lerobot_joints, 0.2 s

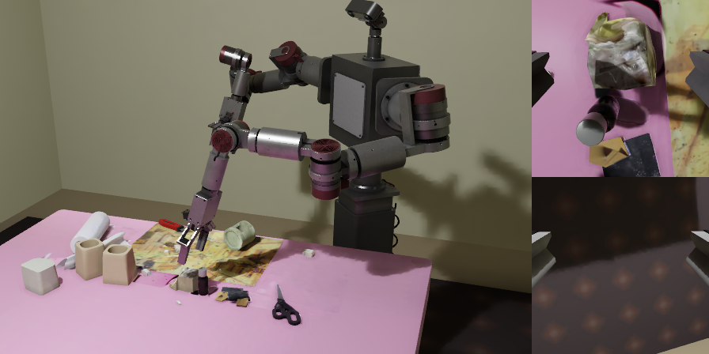R joints 135 -27 -88 -123 84 129 11, 312 -465 144, 30 1 -95, 65 -74 20, 82. L joints 8 75 -16 -41 -75 74 3, 614 250 89, 24 -16 -96, -69 -72 -6, 82. Camera 946 1736 869, -33 -88 -34, -94 35 0
{"right_j1.pos": 135.2, "right_j2.pos": -26.9, "right_j3.pos": -88.1, "right_j4.pos": -123.3, "right_j5.pos": 84.3, "right_j6.pos": 129.1, "right_j7.pos": 11.1, "right_grip.pos": 99, "left_j1.pos": 7.8, "left_j2.pos": 75.4, "left_j3.pos": -16.5, "left_j4.pos": -41.3, "left_j5.pos": -74.9, "left_j6.pos": 74.3, "left_j7.pos": 2.6, "left_grip.pos": 99}

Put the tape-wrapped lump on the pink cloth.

{"right_j1.pos": 135.2, "right_j2.pos": -26.9, "right_j3.pos": -88.1, "right_j4.pos": -123.3, "right_j5.pos": 84.3, "right_j6.pos": 129.1, "right_j7.pos": 11.1, "right_grip.pos": 99, "left_j1.pos": 8.7, "left_j2.pos": 77.1, "left_j3.pos": -15.6, "left_j4.pos": -38.4, "left_j5.pos": -74.8, "left_j6.pos": 72.4, "left_j7.pos": 2.7, "left_grip.pos": 100}
